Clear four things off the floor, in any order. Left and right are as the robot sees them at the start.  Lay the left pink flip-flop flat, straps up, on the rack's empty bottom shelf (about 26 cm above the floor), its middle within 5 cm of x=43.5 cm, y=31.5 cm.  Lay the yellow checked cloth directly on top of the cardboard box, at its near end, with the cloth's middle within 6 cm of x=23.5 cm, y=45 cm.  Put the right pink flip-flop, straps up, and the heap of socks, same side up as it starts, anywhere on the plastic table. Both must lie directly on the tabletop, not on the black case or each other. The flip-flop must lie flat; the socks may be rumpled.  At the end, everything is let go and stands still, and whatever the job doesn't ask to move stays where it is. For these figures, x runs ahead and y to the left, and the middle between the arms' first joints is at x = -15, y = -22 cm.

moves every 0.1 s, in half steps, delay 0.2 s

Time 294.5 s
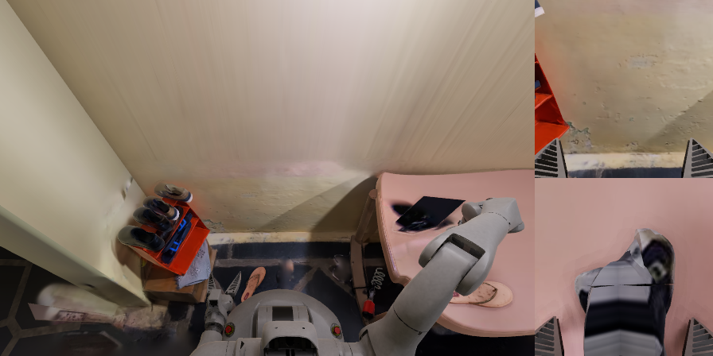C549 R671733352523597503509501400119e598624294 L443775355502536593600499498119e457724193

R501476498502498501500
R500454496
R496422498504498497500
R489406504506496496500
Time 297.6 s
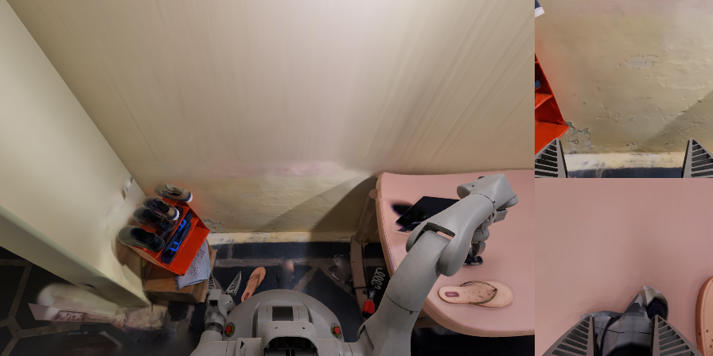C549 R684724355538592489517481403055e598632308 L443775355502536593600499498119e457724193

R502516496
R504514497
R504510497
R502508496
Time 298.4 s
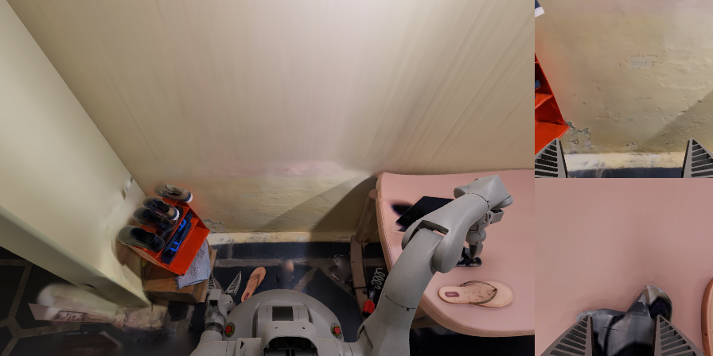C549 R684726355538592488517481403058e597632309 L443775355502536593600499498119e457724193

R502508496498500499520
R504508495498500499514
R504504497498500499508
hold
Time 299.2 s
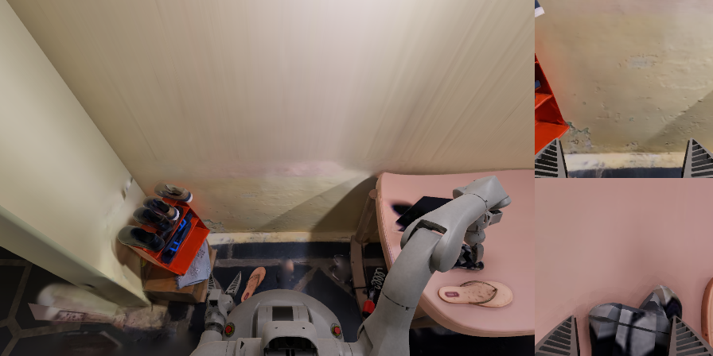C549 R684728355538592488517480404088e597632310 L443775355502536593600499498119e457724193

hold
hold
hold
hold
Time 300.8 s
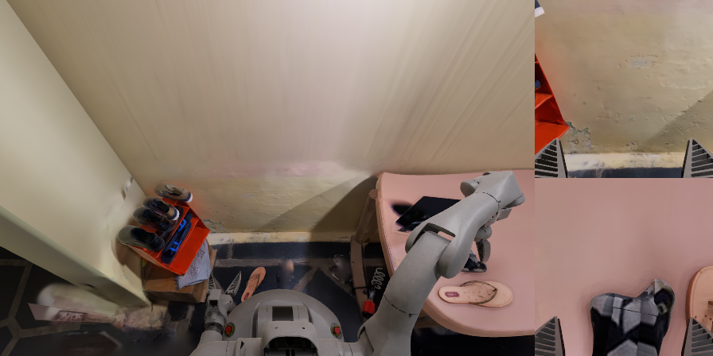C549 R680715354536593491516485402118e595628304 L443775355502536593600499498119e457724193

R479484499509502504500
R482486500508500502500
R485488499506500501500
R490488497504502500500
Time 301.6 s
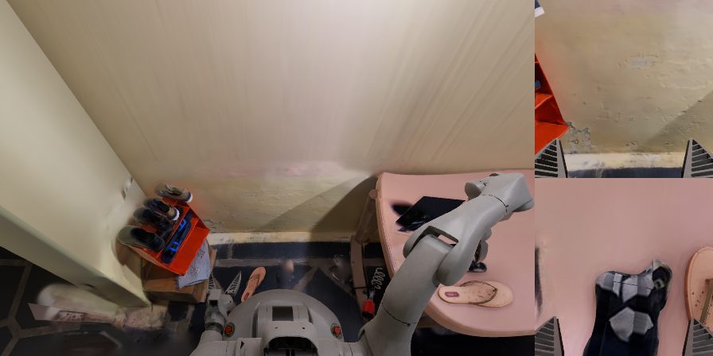C549 R673711353532595498515492401119e589622298 L443775355502536593600499498119e457724193

R496494500
R498494499
R499496497
R499496497
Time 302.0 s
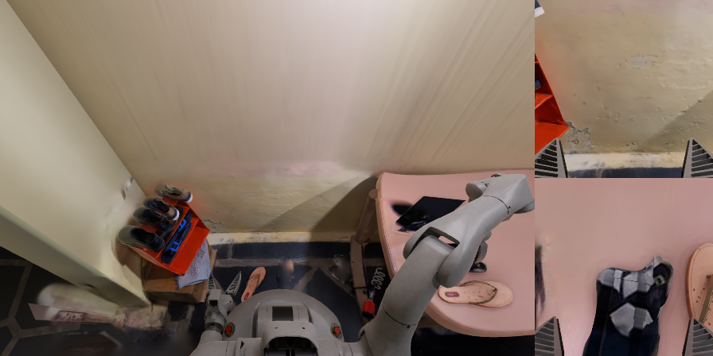C549 R671710353532595499515494401119e589621297 L443775355502536593600499498119e457724193

hold
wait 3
L504506502500502500500e498506504
L512524508500510500500e493524510
L520546514501518498500e487548523
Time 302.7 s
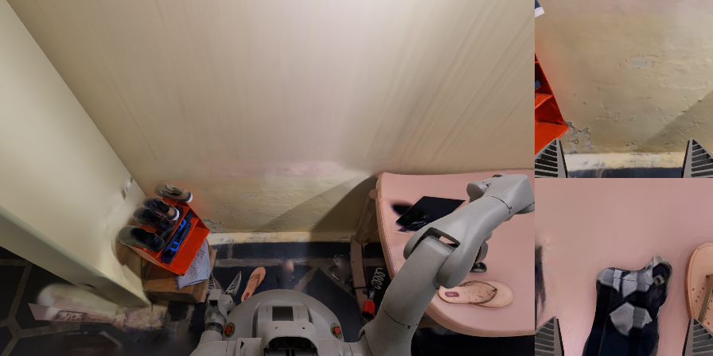C549 R671710352532595500515494401119e589621297 L443775355502536593600499498119e457724193

L522560524502524496500e481570535
L512566530502526496500e478584547
L499564535503526493500e476590559
L483554536504524491500e477590567
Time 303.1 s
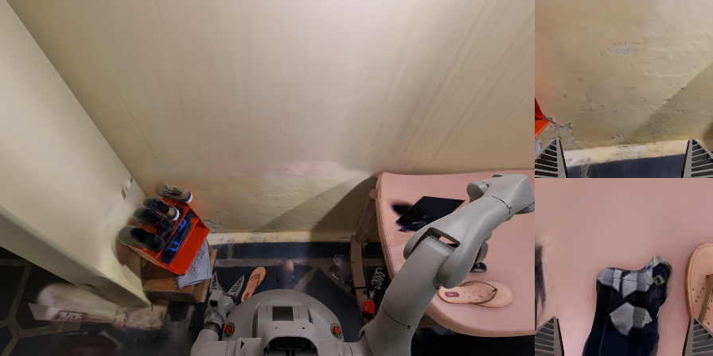C549 R671710352532595500515495401119e589621297 L446786357515537592599498485119e455733198

L469538541507520490500e479584572
L463520540510516489500e481574573
L463506536510512489500e486562566
L468496529510508489500e489546555
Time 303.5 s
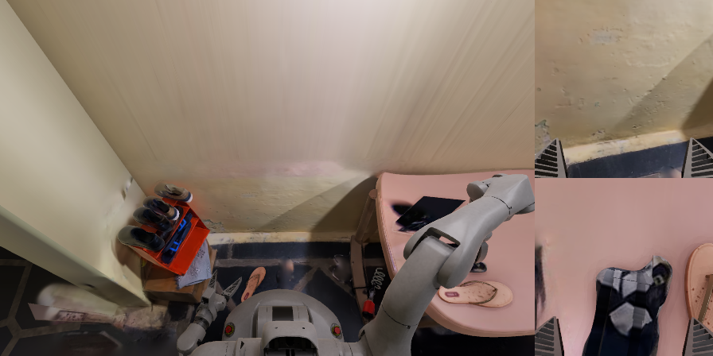C549 R671710352532595500515495401119e589621297 L442798362531535588595492469119e450749209

L481490522508504493500e494528537
L491492514e497512516
L499492506
L501494503
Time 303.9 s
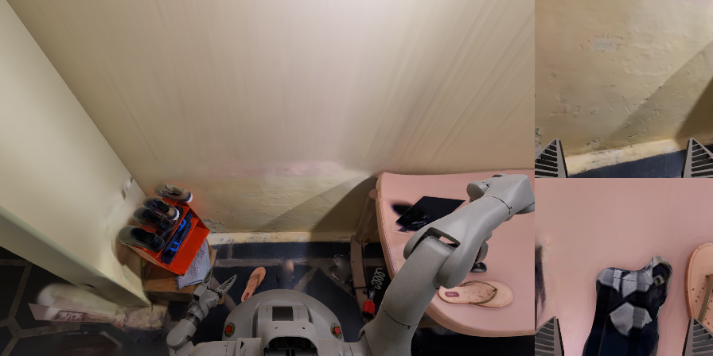C549 R671710352532595500515495401119e589621297 L437799366537529588593488464119e448757218

L499496502
L499496502
L499496502
hold
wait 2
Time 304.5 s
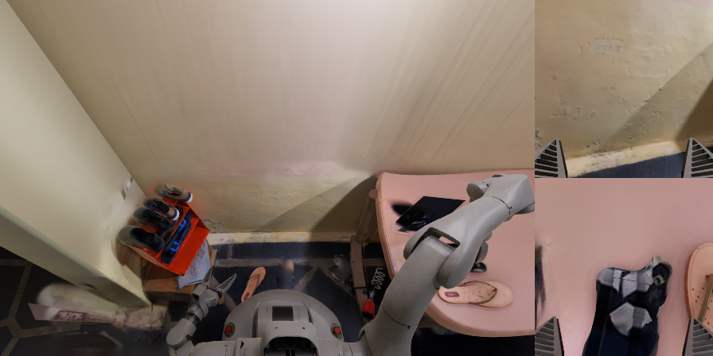C549 R671710352532595500515495401119e589621297 L436798366538528588593488464119e448757219

hold
L506518505496502500500e495504506
L520568518484504497500e483518525
L539638530467506495500e471534552
L551696533453510500500e458544578
L551730522443512508500e448546599
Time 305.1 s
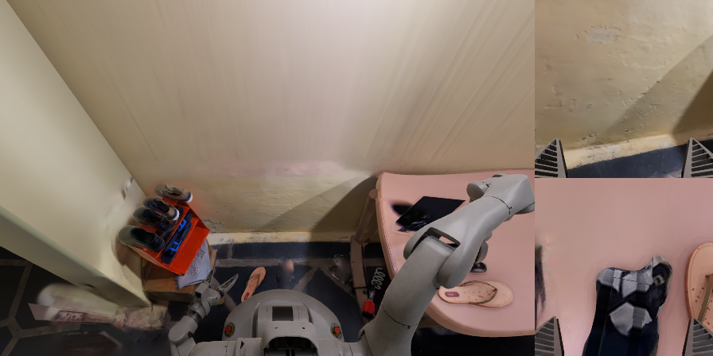C549 R671710352532595500515495401119e589621297 L439807368540534585592484463119e446760223

L533742505436514518500e442542616
L495736482434514533500e441534625
L446708465437512543500e442522625
L397664455445508551500e448510617
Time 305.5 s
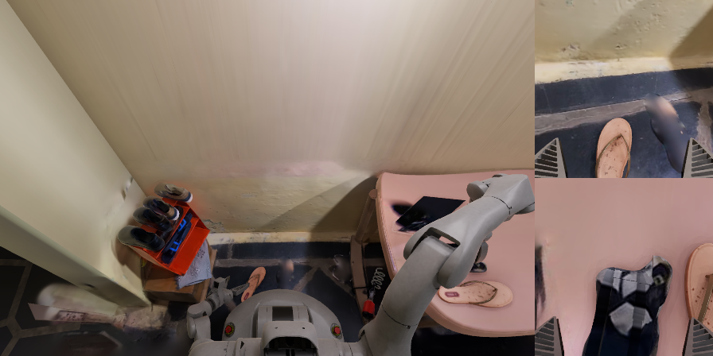C549 R671710352532595500515495401119e589621297 L449854369542568560590477463119e436767241

L368616457454504551500e455500603
L371568467466502544500e466496581
L407532482479500530500e480496550
L456510495491500514500e491498523
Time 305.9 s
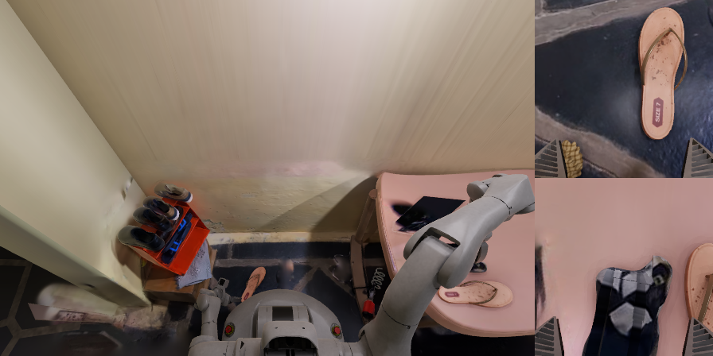C549 R671710352532595500515495401119e589621297 L434883361521593530593491464119e428770261

L487502498
L495502497
L495502496
L495500496
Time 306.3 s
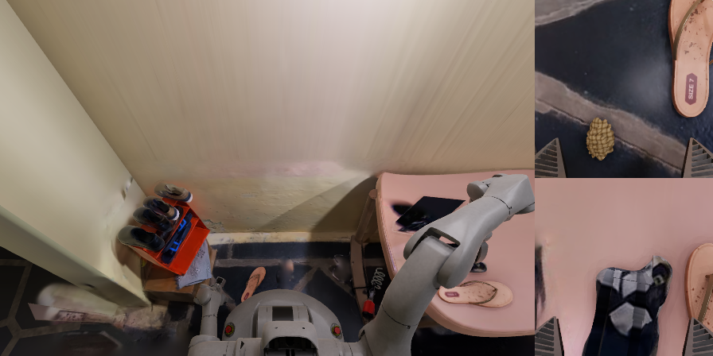C549 R671710352532595500515494401119e589621297 L423887359510597522593499464119e425769268

L496500498
hold
hold
hold
L484516506496498503460
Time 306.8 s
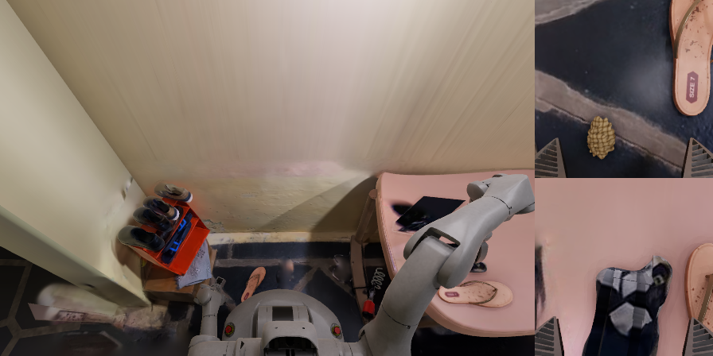C549 R671710352532595500515494401119e589621297 L422887359509597522593499464119e425769268

L467534513494496504460
L461546521494496504470
L466546526495498502500
L483528521
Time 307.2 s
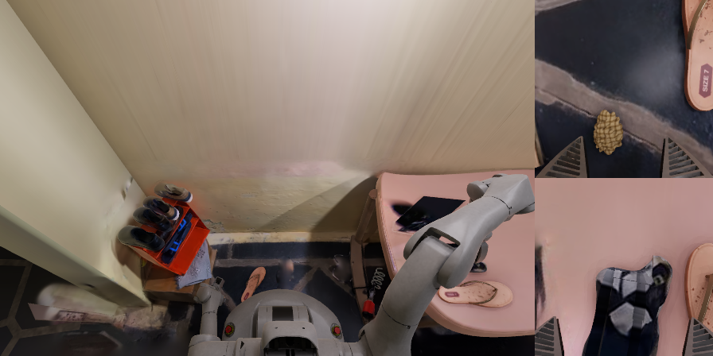C549 R671710352532595500515494401119e589621297 L418892359506598518594500465074e425769273

L491526518
L497534510
L501534507
L505526509500498500500
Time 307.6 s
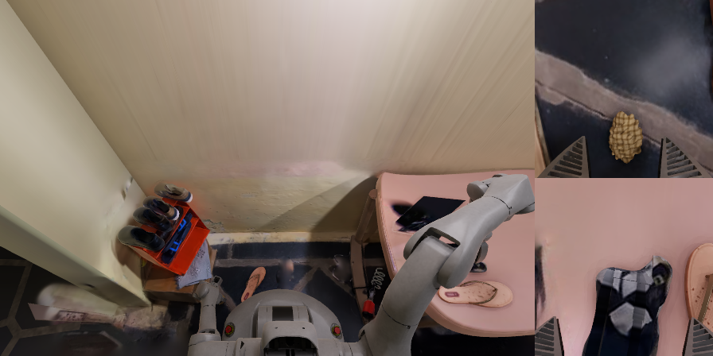C549 R671710352532595500515494401119e589621297 L414899361505599516594501466071e423767282

L505514509
L509510509
L505512507
L506514505
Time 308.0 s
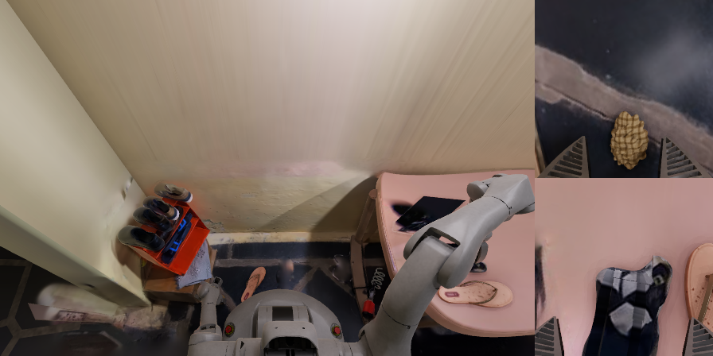C549 R671710352532595500515494401119e589621297 L413904361504599515594501466071e424766286

L505512507
L505510507
L505510507
L505510507
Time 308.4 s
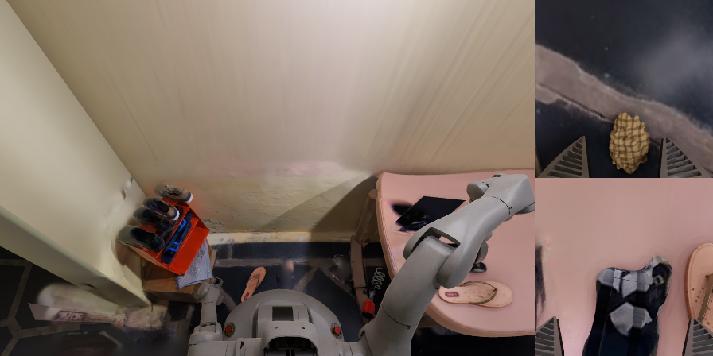C549 R671710352532595500515494401119e589621297 L413907361504599515594501466071e424765289

L505506507
L505502507
L504500506
L504500506
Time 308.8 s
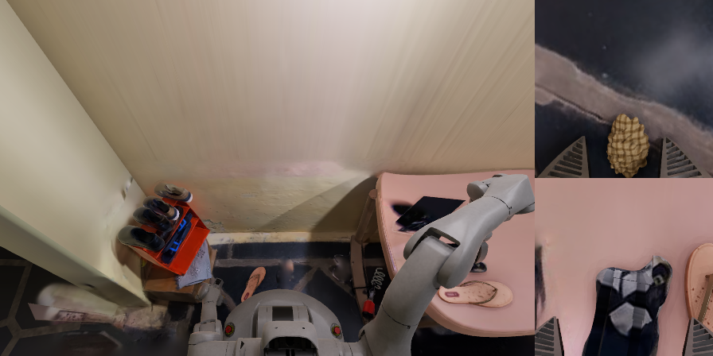C549 R671710352532595500515494401119e589621297 L413909361504599515594501466071e424765291

L504498506
L504498506
hold
hold
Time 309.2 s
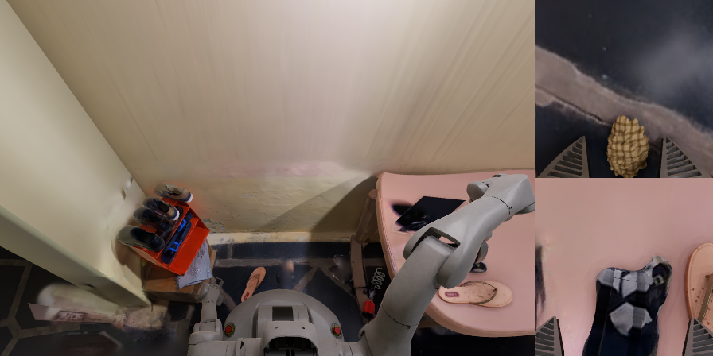C549 R671710352532595500515494401119e589621297 L414909362504599515594501466071e424765291

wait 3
L500500500500500500495
L500500500500500500495
L501500498500500500494
L500500500500500500494
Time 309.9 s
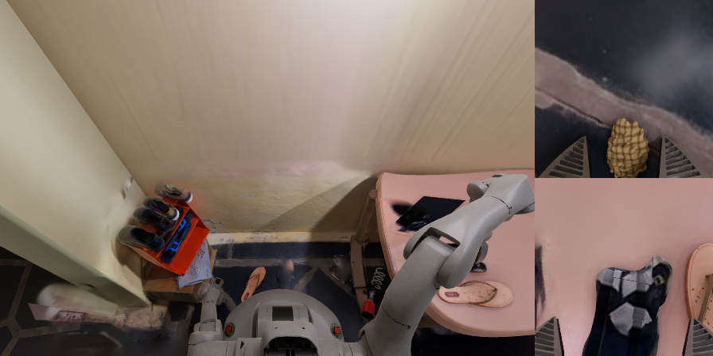C549 R671710352532595500515494401119e589621297 L414909362505599516594501467067e424765291

L499502497500500500494
L501502498500500500494
L500500500500500500494
L499500497500500500494
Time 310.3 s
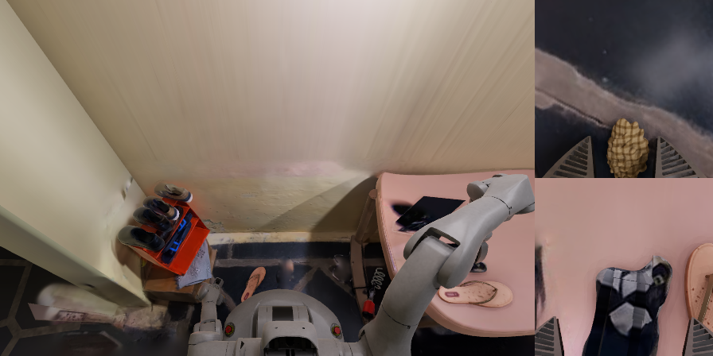C549 R671710352532595500515494401119e589621297 L414909362505599516594501467060e424765291

L501500498500500500494
L501500498500500500494
L500500500500500500494
L500500500500500500494
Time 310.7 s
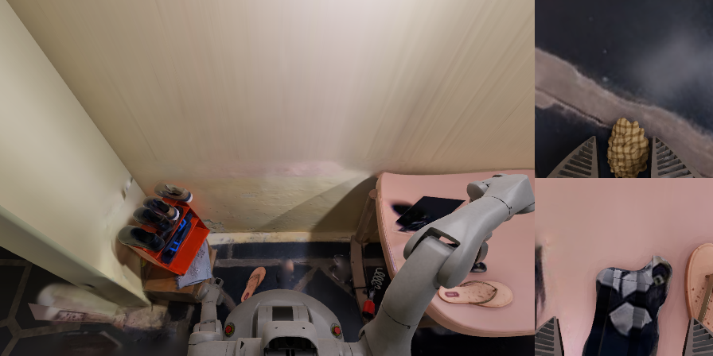C549 R671710352532595500515494401119e589621297 L414909362505599516594501466051e424765291

L500500500500500500494
L500500500500500500494
L500500500500500500494
L500500500500500500494
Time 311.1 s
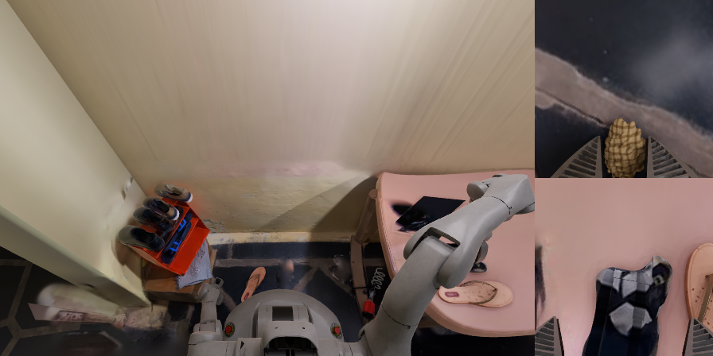C549 R671710352532595500515494401119e589621297 L414909362505599516594501466041e424765291

L500500500500500500494
L500500500500500500494
L500500500500500500494
L500500500500500500494
